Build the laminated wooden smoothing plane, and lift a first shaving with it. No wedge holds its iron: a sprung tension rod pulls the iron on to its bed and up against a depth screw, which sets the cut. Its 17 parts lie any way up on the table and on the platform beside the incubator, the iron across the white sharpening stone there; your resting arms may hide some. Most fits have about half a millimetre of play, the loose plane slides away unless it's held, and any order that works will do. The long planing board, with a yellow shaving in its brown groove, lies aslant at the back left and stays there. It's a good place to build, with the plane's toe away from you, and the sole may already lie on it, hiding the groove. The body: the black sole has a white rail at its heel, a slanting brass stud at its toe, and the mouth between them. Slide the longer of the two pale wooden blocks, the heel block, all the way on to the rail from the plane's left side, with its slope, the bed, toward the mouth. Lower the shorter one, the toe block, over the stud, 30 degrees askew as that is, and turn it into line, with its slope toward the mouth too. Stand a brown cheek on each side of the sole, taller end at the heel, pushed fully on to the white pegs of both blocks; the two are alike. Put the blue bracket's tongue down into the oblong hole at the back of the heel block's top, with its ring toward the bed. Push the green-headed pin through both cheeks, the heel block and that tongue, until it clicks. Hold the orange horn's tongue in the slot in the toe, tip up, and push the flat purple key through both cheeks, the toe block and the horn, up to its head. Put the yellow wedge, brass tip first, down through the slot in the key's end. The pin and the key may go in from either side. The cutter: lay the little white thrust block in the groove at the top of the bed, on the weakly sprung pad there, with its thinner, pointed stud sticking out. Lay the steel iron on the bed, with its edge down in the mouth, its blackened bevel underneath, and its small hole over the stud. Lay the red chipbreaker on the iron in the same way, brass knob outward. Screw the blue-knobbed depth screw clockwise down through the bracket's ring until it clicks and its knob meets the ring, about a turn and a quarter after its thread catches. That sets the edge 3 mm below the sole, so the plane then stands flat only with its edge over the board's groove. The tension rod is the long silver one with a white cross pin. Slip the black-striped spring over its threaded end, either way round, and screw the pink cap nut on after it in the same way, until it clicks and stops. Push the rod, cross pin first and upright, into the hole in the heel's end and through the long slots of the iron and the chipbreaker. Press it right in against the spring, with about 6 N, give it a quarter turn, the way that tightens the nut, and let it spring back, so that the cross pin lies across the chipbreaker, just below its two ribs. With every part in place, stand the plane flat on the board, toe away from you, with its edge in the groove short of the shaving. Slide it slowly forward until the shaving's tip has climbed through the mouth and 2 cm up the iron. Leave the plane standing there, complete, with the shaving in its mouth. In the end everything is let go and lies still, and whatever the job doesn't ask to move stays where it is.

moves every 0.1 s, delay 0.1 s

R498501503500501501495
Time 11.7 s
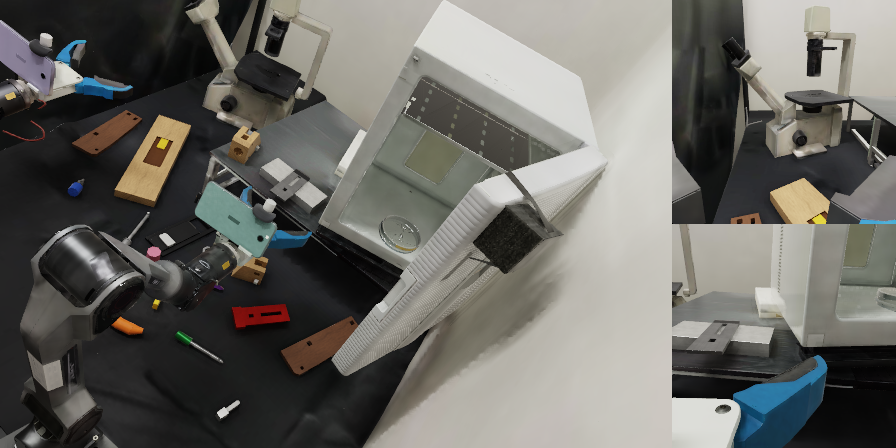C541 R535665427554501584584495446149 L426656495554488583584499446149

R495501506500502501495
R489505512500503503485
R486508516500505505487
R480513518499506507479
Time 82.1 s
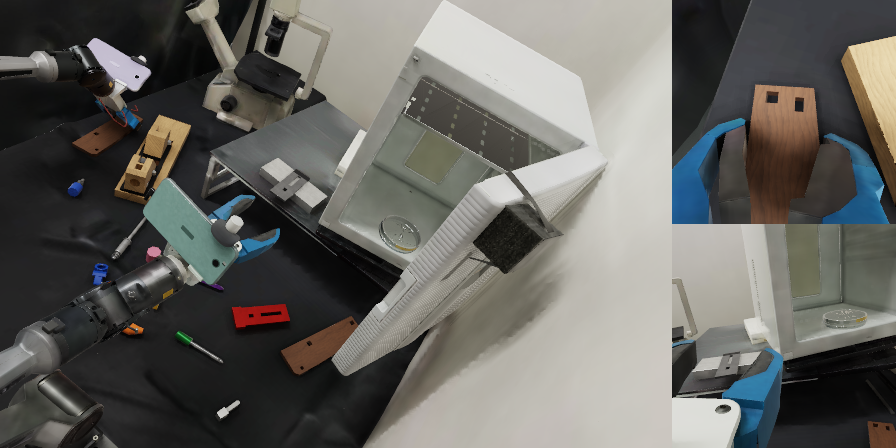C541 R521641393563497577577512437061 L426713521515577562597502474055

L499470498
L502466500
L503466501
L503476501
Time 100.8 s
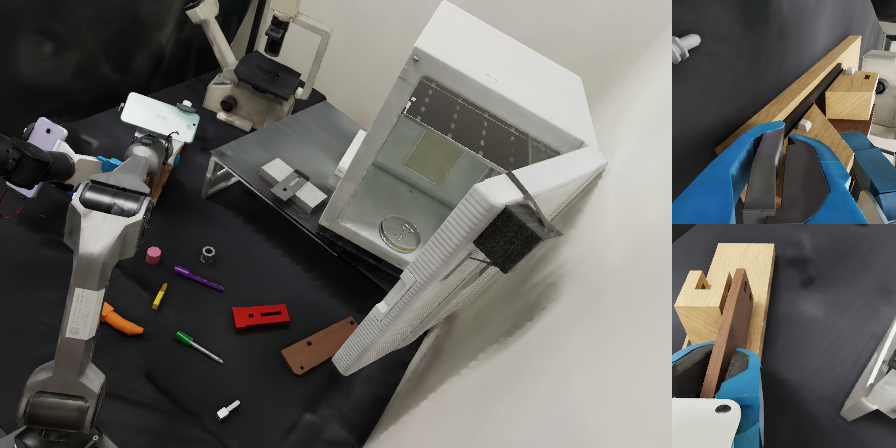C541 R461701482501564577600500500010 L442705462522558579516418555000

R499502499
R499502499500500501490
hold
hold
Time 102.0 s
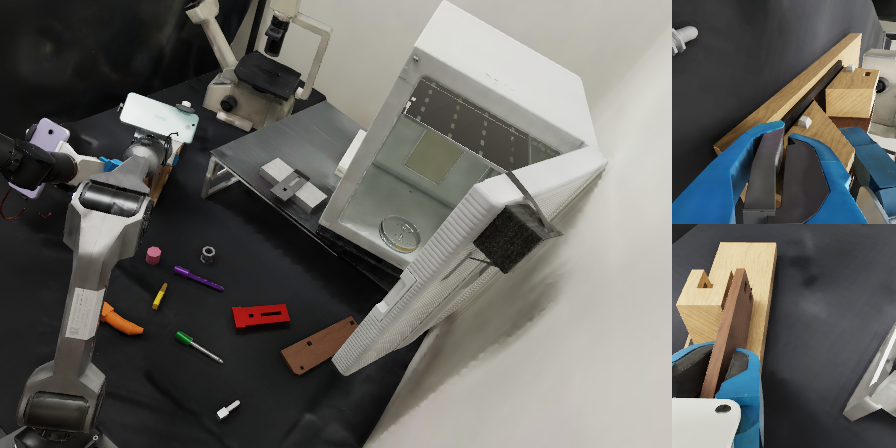C541 R460701482500564577600500500010 L443705462522558579516418556000

R492501500
R492501500
R493501499
R495500500
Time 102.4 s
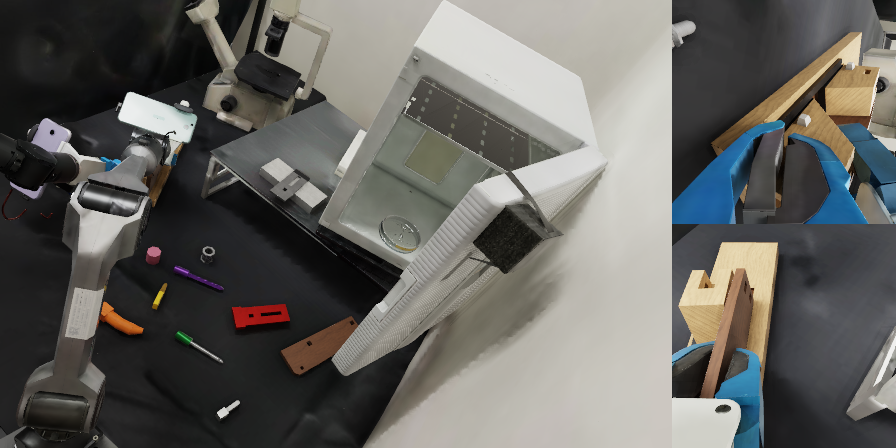C541 R460701482500564577600500499010 L444705462522558579515418556000

R495500500
R495500500
R495501500
R496500500
R496500500
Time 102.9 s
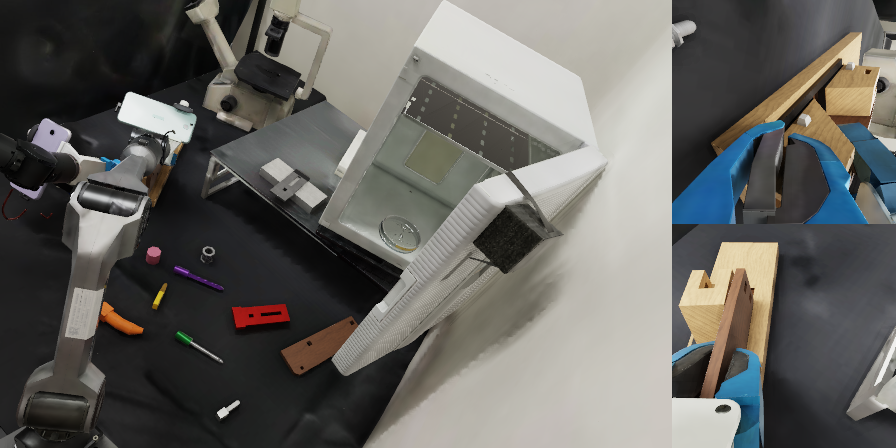C541 R459701482501564577600500500010 L444705462522558579515418556000

R497500500
R498500500
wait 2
R499500500499500500507 L500500499
R500500500 L499500499
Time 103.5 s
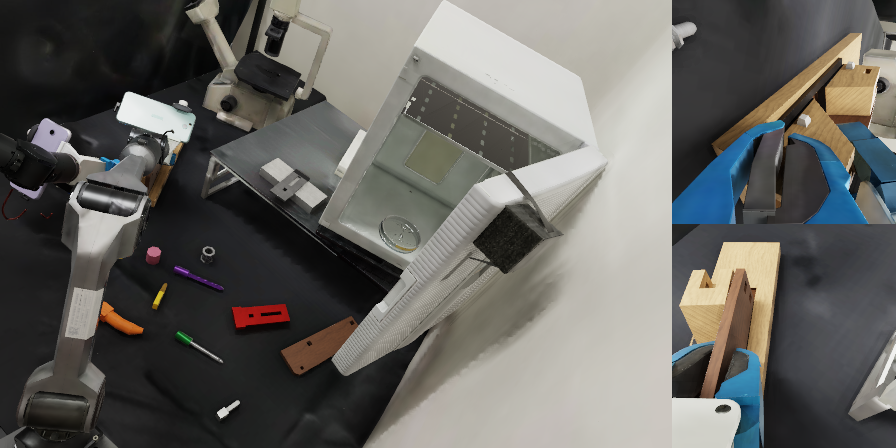C541 R459701482500564577600500500010 L444705462522558579515418556000

R501500500500500500514 L498500499
R502500500500500500505 L497500499
R504500500500500500506 L497500499
R508500500 L496501499
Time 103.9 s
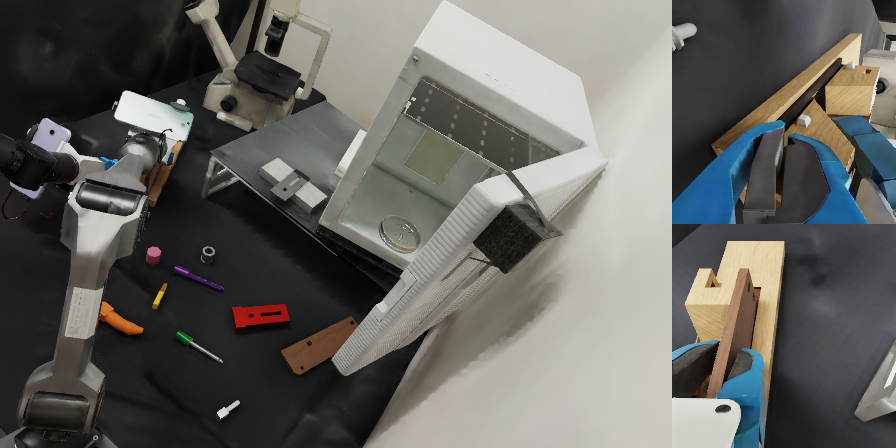C541 R457701482500565576600500500018 L443705462522558579516418556000

R507500500 L496500499
R508500500 L496500499
R508494499 L491493497
R508487497 L485488495
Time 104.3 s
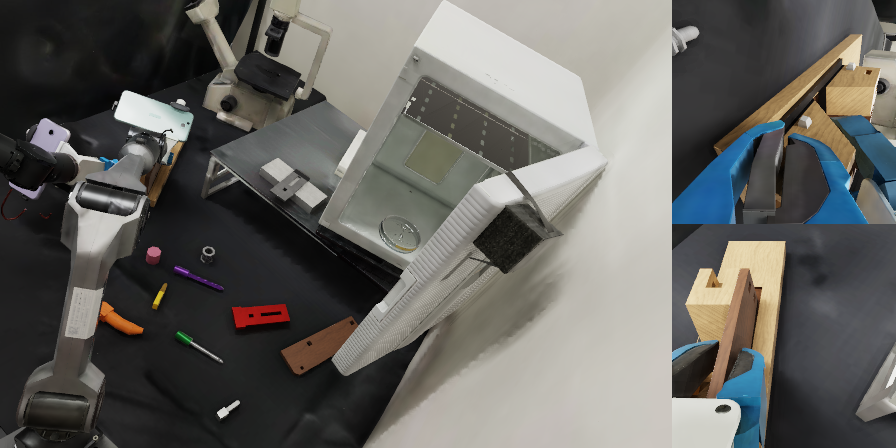C541 R457701482499565576600501501020 L443705462522558579516418556000

R506478495 L480484493
R506470494 L477483493
R505472495 L481490495
R505478497 L487496497
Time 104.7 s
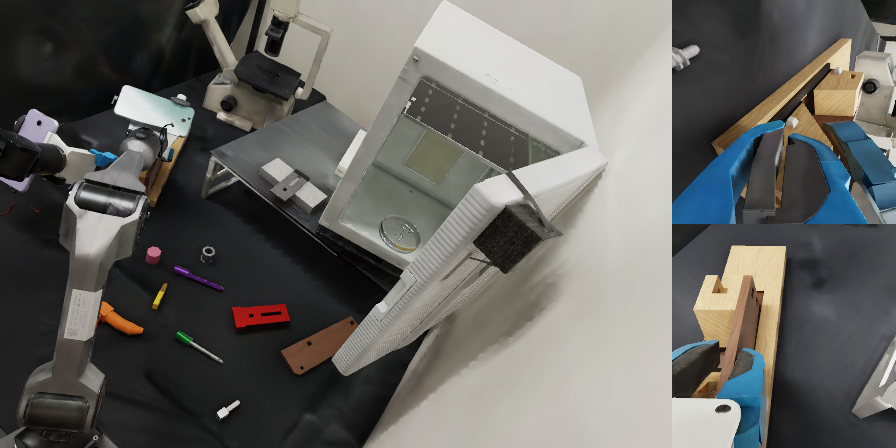C541 R457695481499565576600501500020 L438698460523557579515418555000

R505484497 L492501499
R506488496 L494502499
R506491496 L495501499
R505493497 L494501499
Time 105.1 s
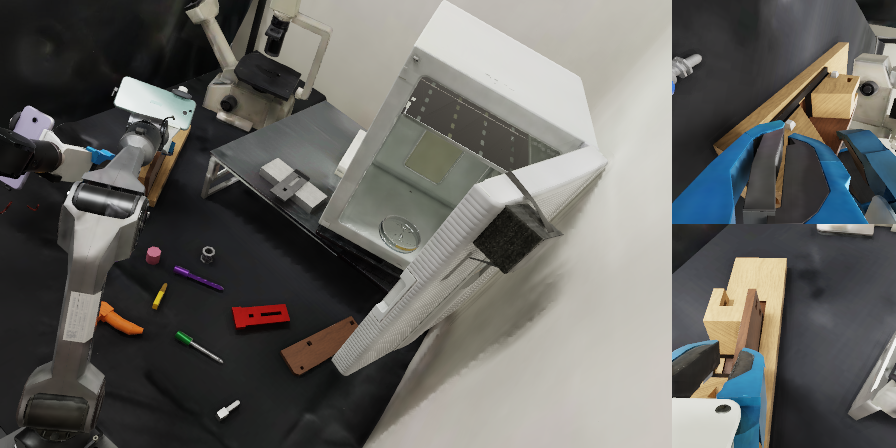C541 R457692480499564576600501500020 L437698459523558578515418556000

R506495498 L495501500
R506495498 L497501500
R506496498
R506496499
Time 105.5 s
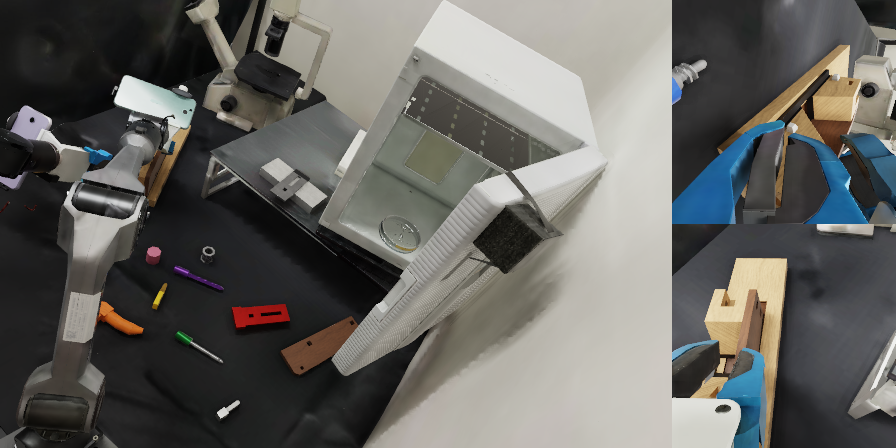C541 R457691480499565576600501500020 L436699459522558578516418556000

R505497499
R505498499
R505499500
R504500500
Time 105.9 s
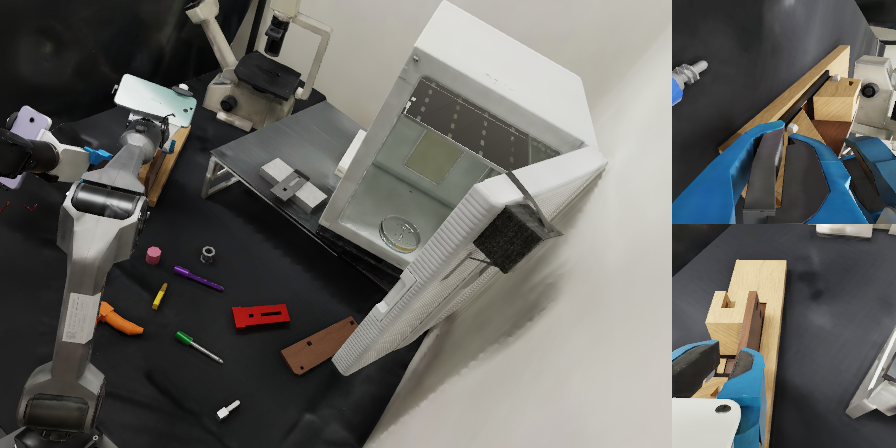C541 R458690480499564576600501500020 L436699459522558578516418556000

R502501500
hold
hold
hold
R502494496500500500511
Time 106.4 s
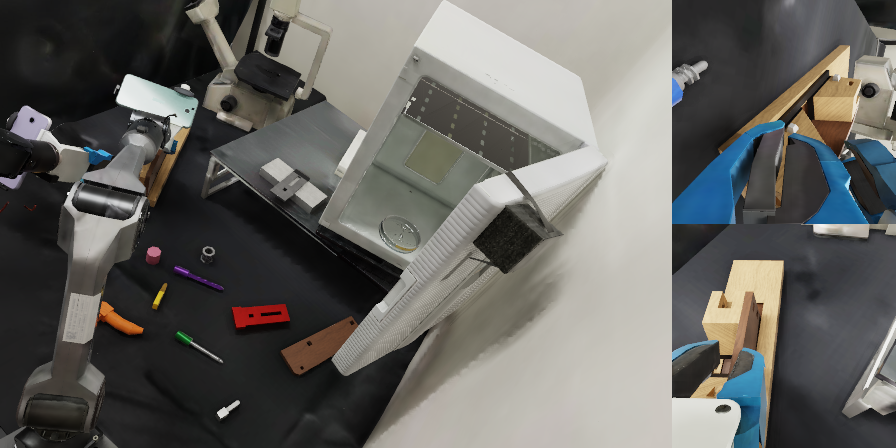C541 R458690480500564576600501500020 L436699459522558578516418556000

R504488493500501500511
R509474483500501500533
R514463475500501500528
R518461467499500498539
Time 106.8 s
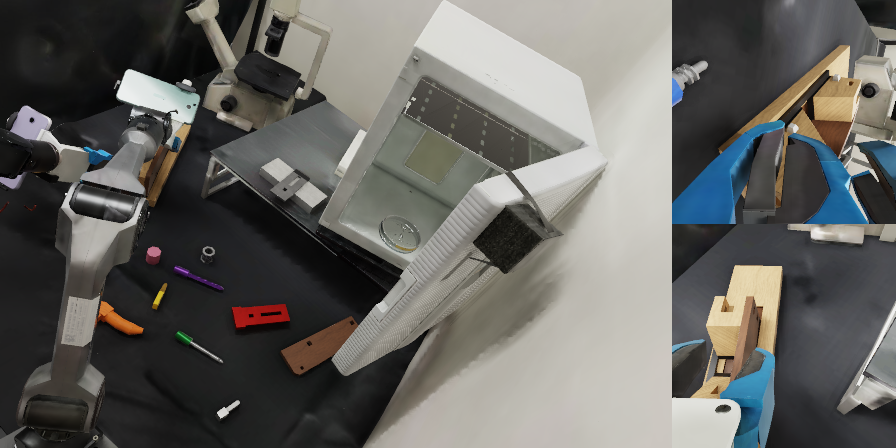C541 R460682476500564577600500499057 L436699459522558578516418556000

R520462464498499497526
R524478464496496492520
R528492466494494488509
R521504476495495490500
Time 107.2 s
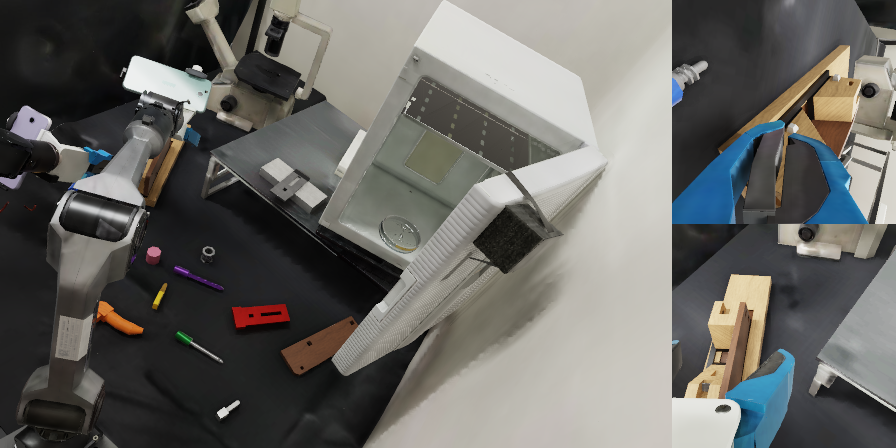C541 R468669466503564577600493503089 L436699459522558578516418556000

R523512478493494489500
R526514477493493486500
R523513480494494488500
R525512477493493486500
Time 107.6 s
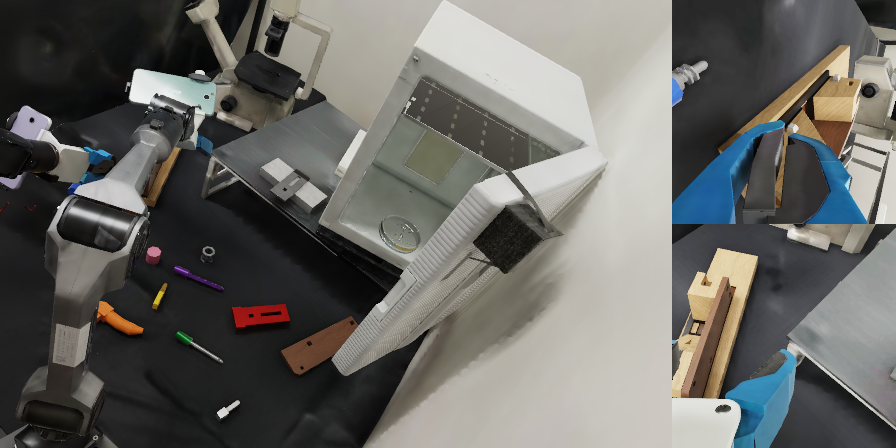C541 R476671459506568573597480511090 L436699459522558578516418556000

R528511475492492485500
R525510478493493487500
R528511476492492486500
R529512473492491484500
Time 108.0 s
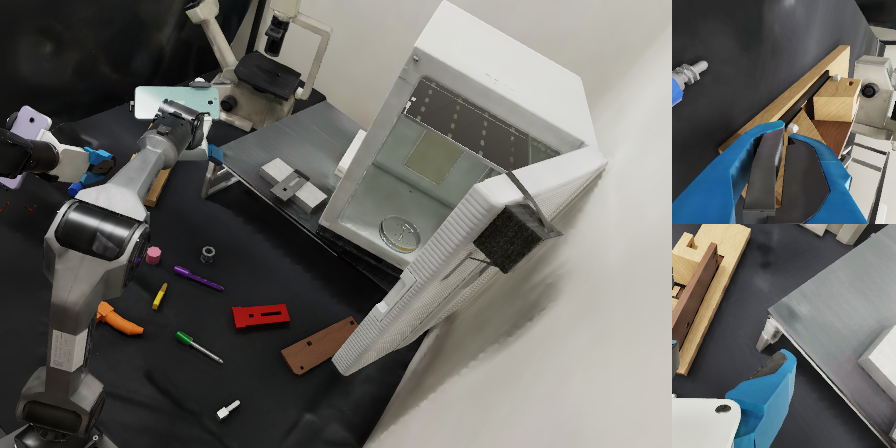C541 R484673453510571570593468520090 L436699459522558578516418556000

R524511476493492487500
R525511474492491486500
R528511471491490485500
R523510475492492488500
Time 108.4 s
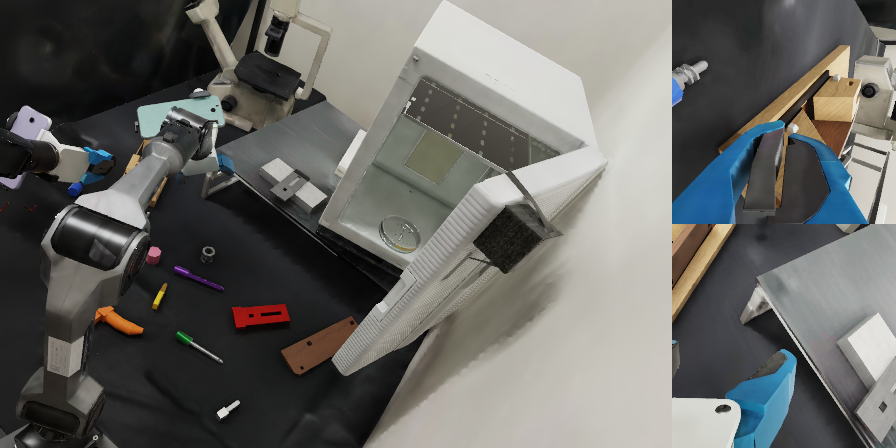C541 R492674445514574566585457531090 L436699459522558578516418556000

R524511472491491487500
R525511469489490486500
R521510474491491488500
R523510471490490487500
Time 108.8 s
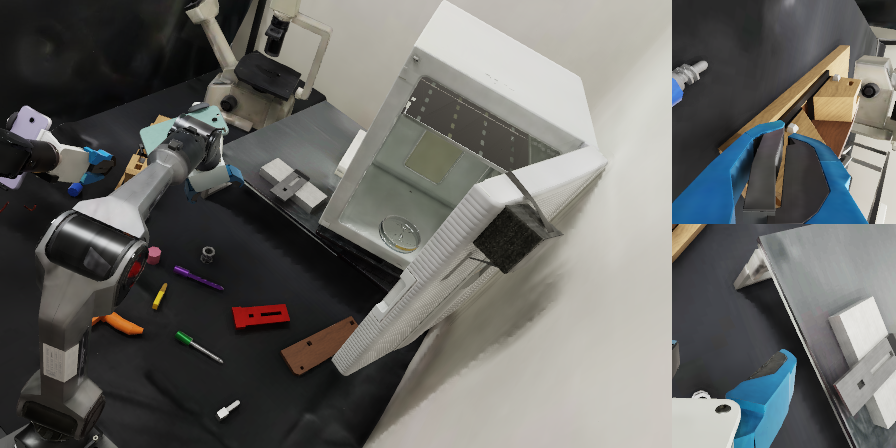C541 R500676436517577561574449544090 L436699459522558578516418556000

R524511468489489487500
R520510473491491489500
R520510470489489488500
R522511466488488488500
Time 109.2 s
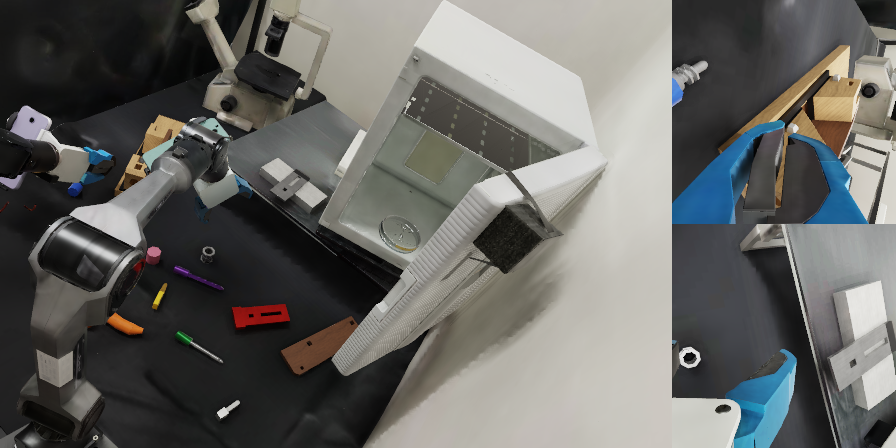C541 R506677429520580557563445555090 L436699459522558578516418556000

R518509472490490490500
R518510469489489489500
R519510465488488489500
R515510471490490491500
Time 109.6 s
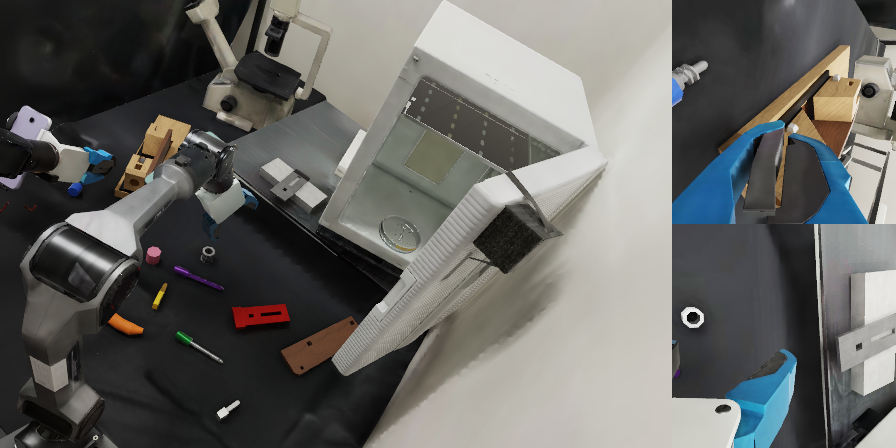C541 R512678419523583551549445567090 L436699459522558578516418556000

R516510468488488490500
R517510464487487490500
R514509471489489492500
R514510467488488492500
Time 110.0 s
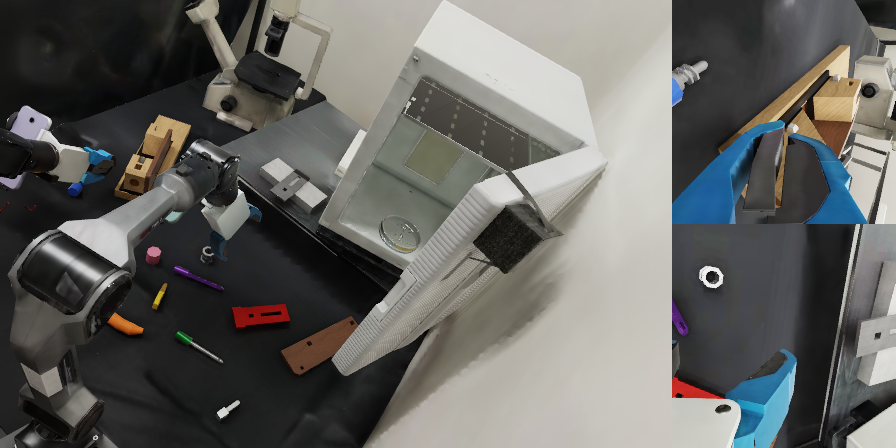C541 R517679410525585546534448578090 L436699459522558578516418556000

R514511463486486491500
R515512457484483490500
R515512453482482490500
R516513455482481491500
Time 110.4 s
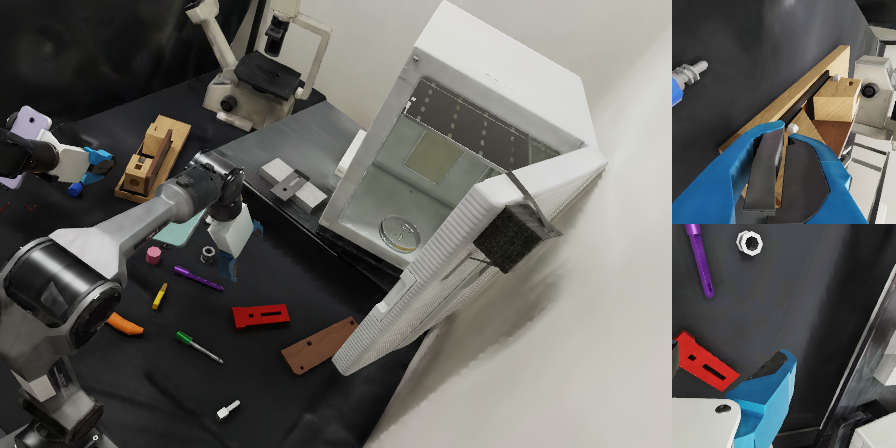C541 R521681399526589538517457589090 L436699459522558578516418556000

R517513458483481492500
R524515465483480493500
R531516470483480494500
R536518475483479495500
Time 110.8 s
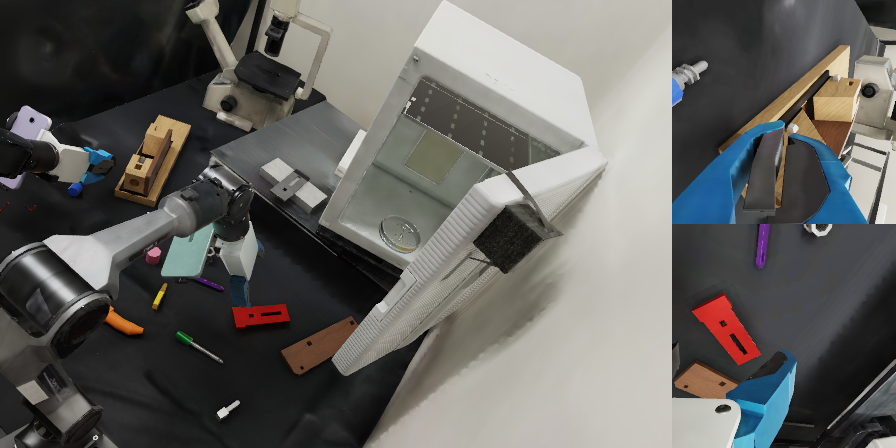C541 R528684387527592529494471596090 L436699459522558578516418556000

R538520478484479497500
R527515486488485498500
R526516486490485500500
R527517484489484501500
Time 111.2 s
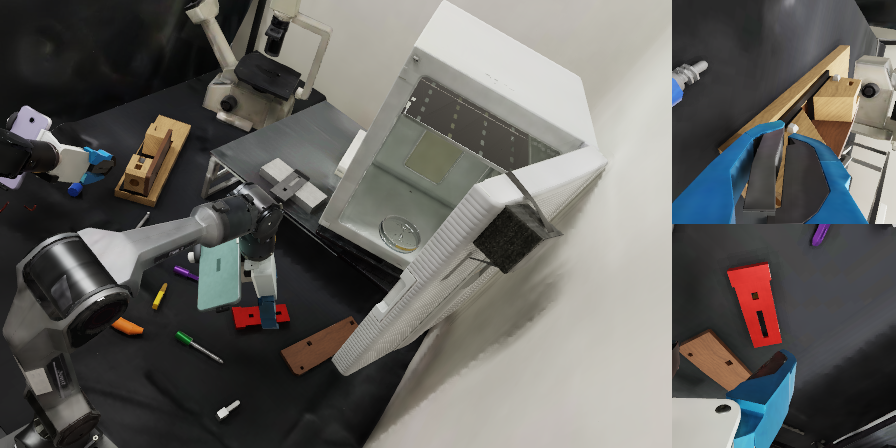C541 R539688382525594521475485596090 L436699459522558578516418556000

R524516485491486501500
R524518482490485501500
R523518481491485502500
R521517483492486502500
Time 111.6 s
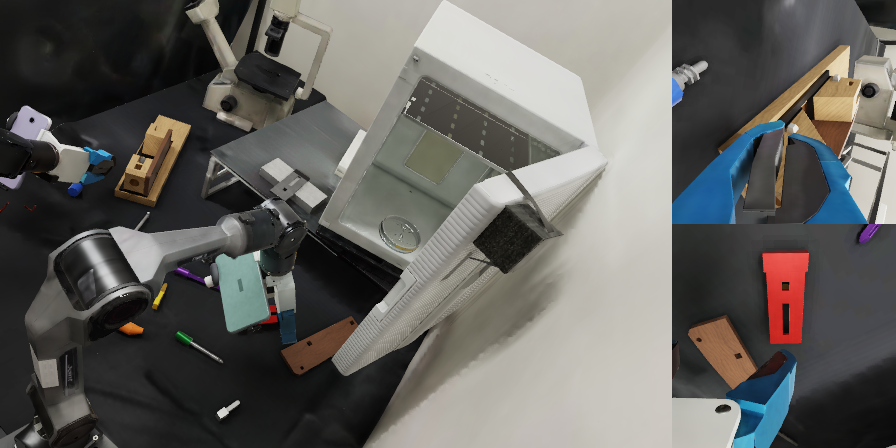C541 R548692376522596516460494591090 L436699459522558578516418556000

R518516484493487502500
R514515486494489502500
R511514488495490503500
R509512489496492503500
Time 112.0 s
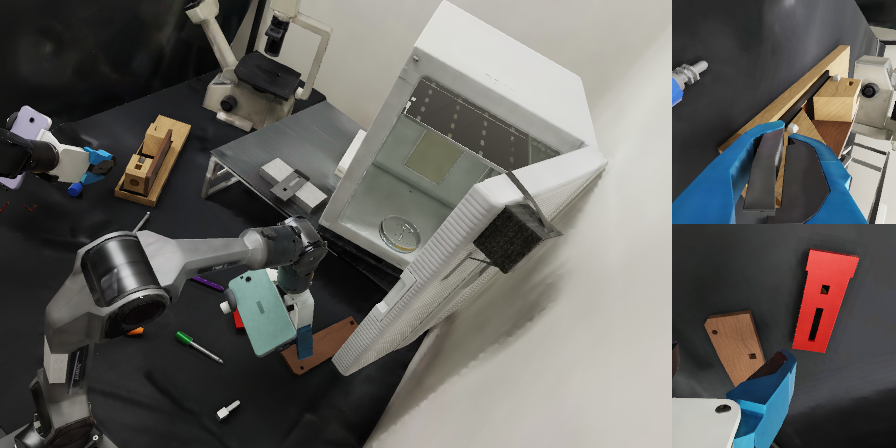C541 R554696371519597513449499586090 L436699459522558578516418556000

R507511491497493502500
R504509494497495502500
R504509495498496502500
R504509495498496502500
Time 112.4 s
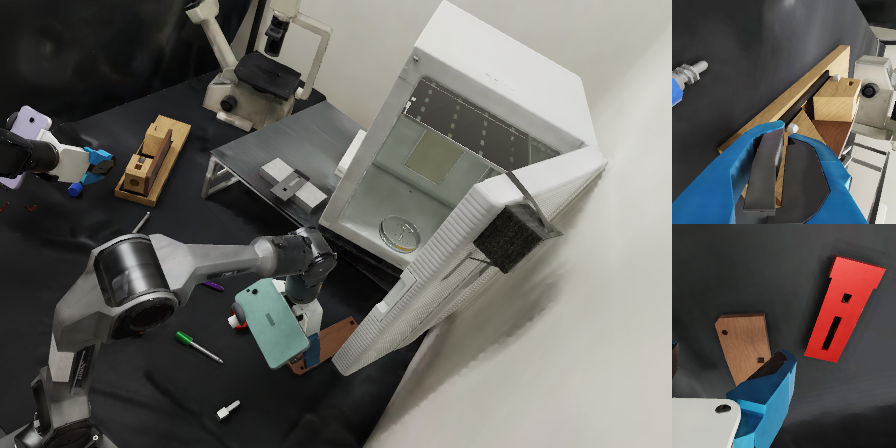C541 R557697369517598512443500582090 L436699459522558578516418556000

R504509494498496502500
R504509494498496502500
R502508496498497502500
R500507497499498502500
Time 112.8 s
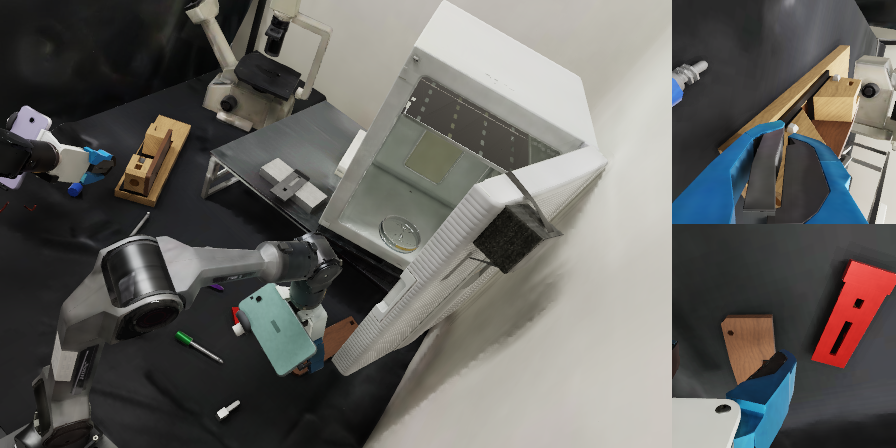C541 R558698367517598511440501580090 L436699459522558578516418556000

R499506499
R498505499
R498505500
R498505500
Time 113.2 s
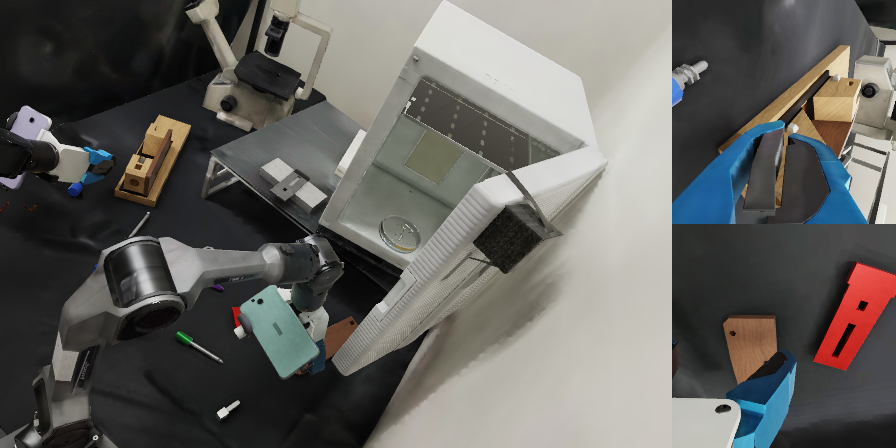C541 R559699366516598511439501579090 L436699459522558578516418556000

R498504500
R499503500
hold
hold
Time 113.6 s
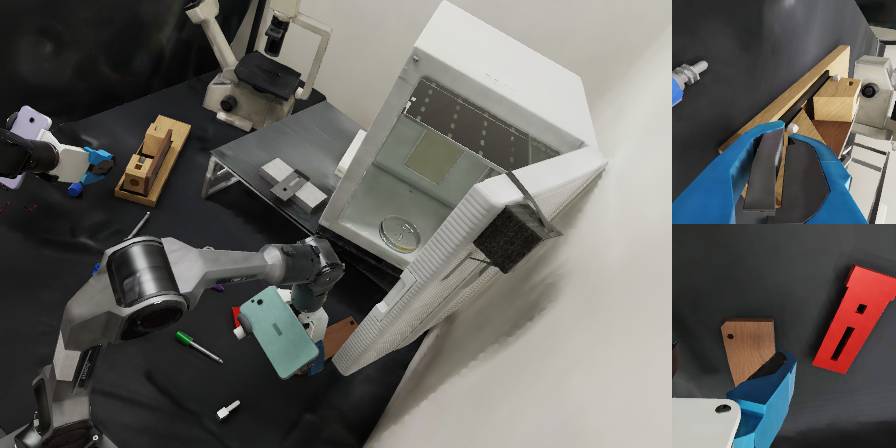C541 R558700366515598510439501579090 L436699459522558578516418556000

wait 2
R501509500
R501518501
R502528502
R502535503
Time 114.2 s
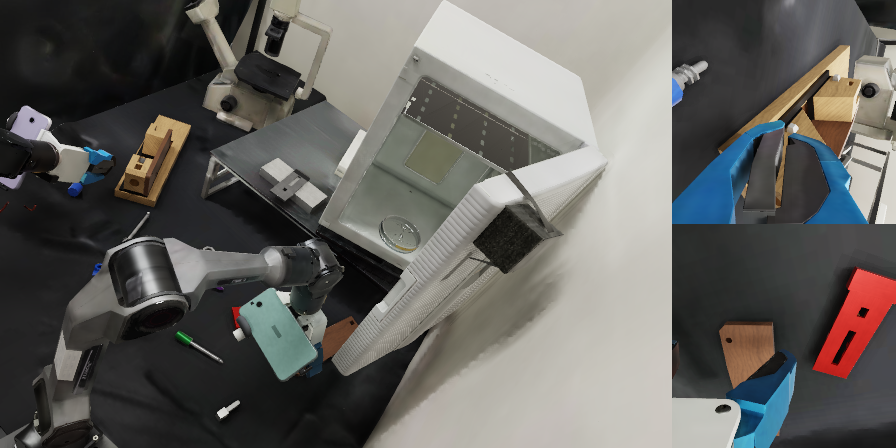C541 R558704366514598510439501579090 L436699459522558578516418556000

R503531504
R503526503
R502519503
R502515503
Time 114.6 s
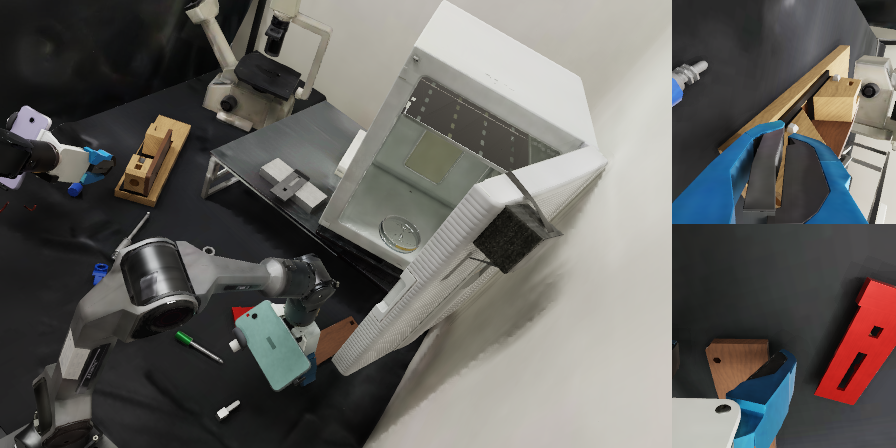C541 R558713367514598510439501579090 L436699459522558578516418556000

R501510502
R501506502
R500503502500500500460
R500502502500500500460
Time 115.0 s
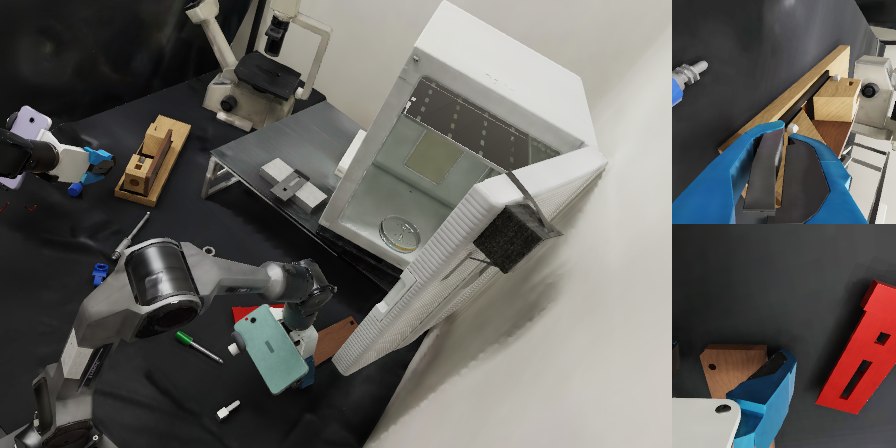C541 R559715367514598510439501579076 L436699459522558578516418556000

R500502502500500500471
R500502501500500500486
R500501501500500500486
R500501501500500499486
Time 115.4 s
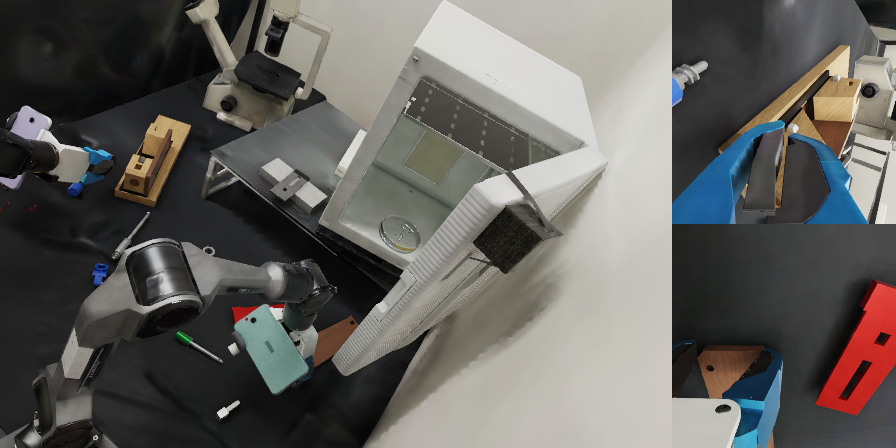C541 R559715367514598510439500579061 L436699459522558578516418556000

R500494501
R500487500
R500478500
R500468500
R502464501
R502465501
R502475501
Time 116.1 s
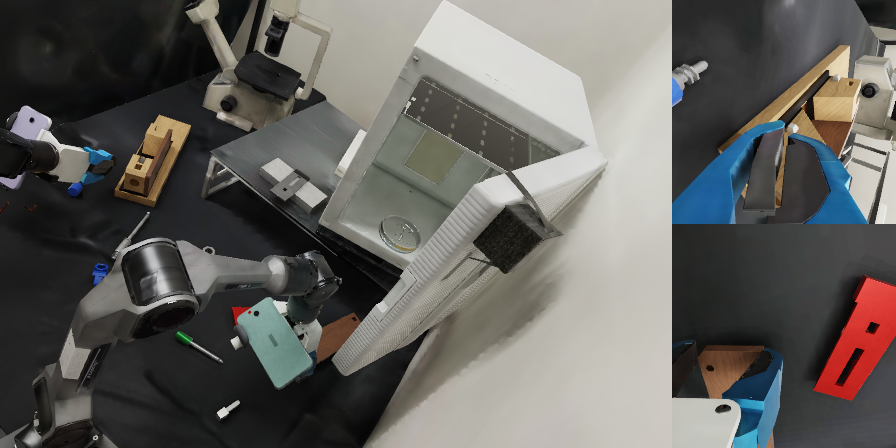C541 R558708367513599510439500580061 L436699459522558578516418556000

R501483500
R501488500
R501490501
R502489501
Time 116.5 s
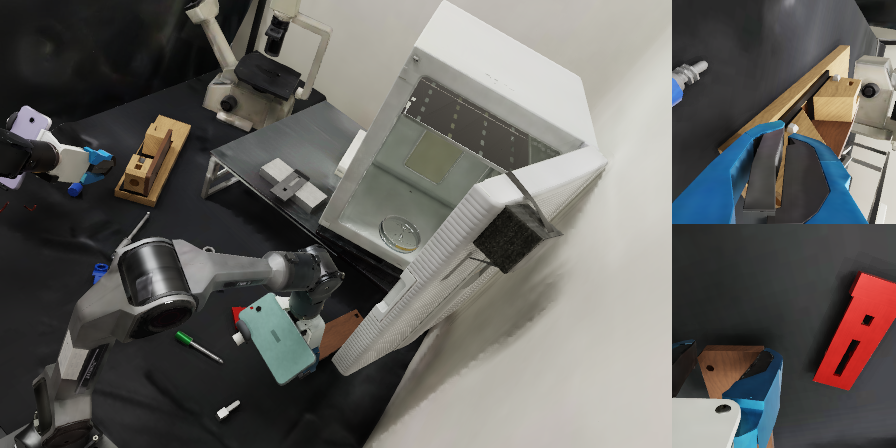C541 R558706367513599509439500580061 L436699459522558578516418556000

R502489501
R502491501
R502494501
R501498500
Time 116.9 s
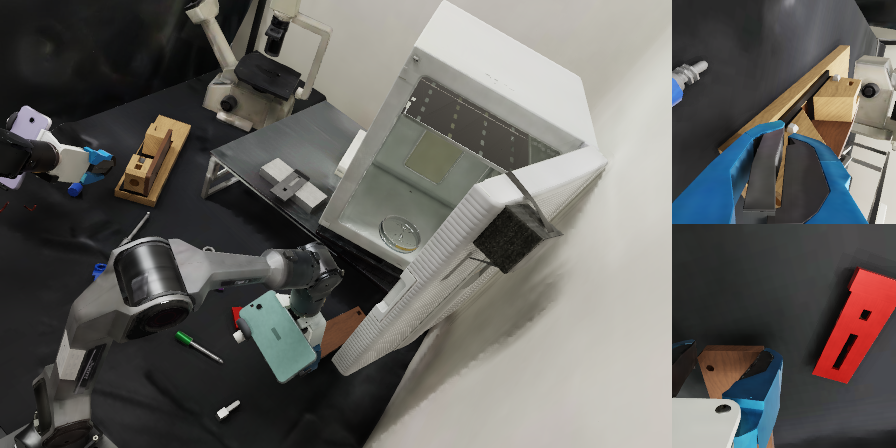C541 R559704367514598510439501579061 L436699459522558578516418556000

hold
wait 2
R494497503502502500490 L498499499499499499514
R487493507503504500490 L495499498497497497506
R476488512506507500490 L491499496494495495507
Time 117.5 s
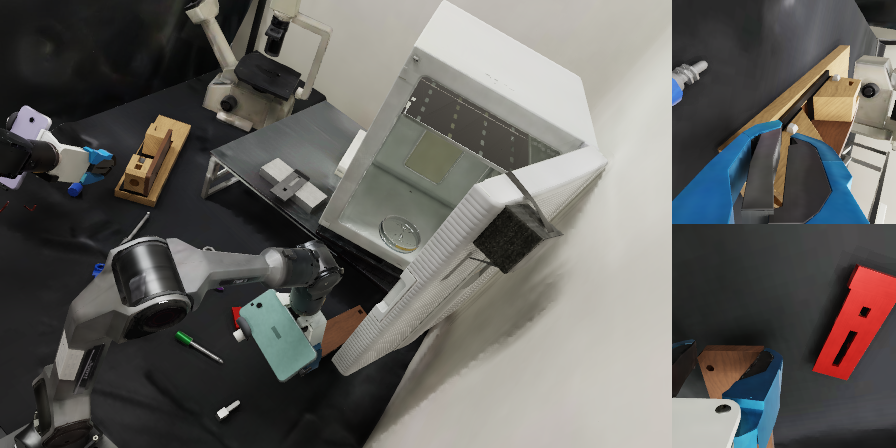C541 R558702367516598511440501580061 L436698459523558578515419556008

R467487516508510501490 L489500493491493493500
R467488516508511501490 L488500493490493493500
R465488517509512501490 L490498491490493493509
R464488516510512501490 L493496490489493492509
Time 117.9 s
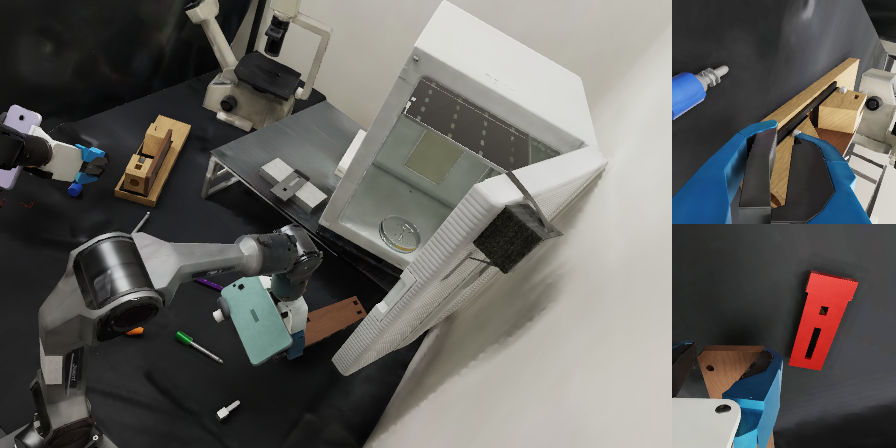C541 R547697372517597516449495586061 L432699457521564574505424564014

R462488516511512501490 L495495489489493491505
R460489514511513502490 L497494487488494490509
R459490513512513503490 L498493485488495489509
R459491511512513504490 L500492484488496489505
